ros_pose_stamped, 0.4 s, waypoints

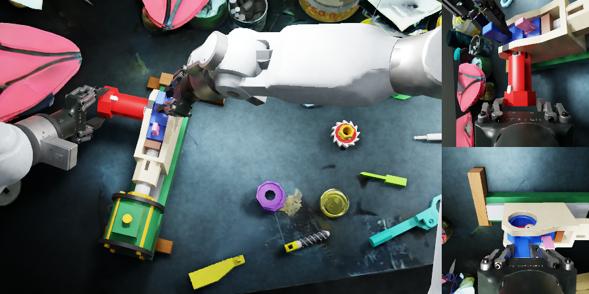R 549 37 165, 22 45 -87, -89 45 0, 26. L 592 145 126, 47 -54 -70, -65 33 -69, 56. Camera 91 33 1278, 30 -7 -95, -23 -97 0
right_pose: {position: {x: 0.5493, y: 0.0372, z: 0.1654}, orientation: {x: -0.505, y: 0.823, z: 0.137, w: 0.219}}
right_gripper: {position: 0.0259}
left_pose: {position: {x: 0.5922, y: 0.1445, z: 0.1261}, orientation: {x: -0.439, y: 0.810, z: -0.379, w: 0.083}}
left_gripper: {position: 0.0561}

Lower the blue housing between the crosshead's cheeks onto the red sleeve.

right_pose: {position: {x: 0.5493, y: 0.0372, z: 0.1654}, orientation: {x: -0.506, y: 0.823, z: 0.137, w: 0.219}}
right_gripper: {position: 0.0000}
left_pose: {position: {x: 0.5828, y: 0.1279, z: 0.1258}, orientation: {x: -0.441, y: 0.807, z: -0.382, w: 0.088}}
left_gripper: {position: 0.0150}
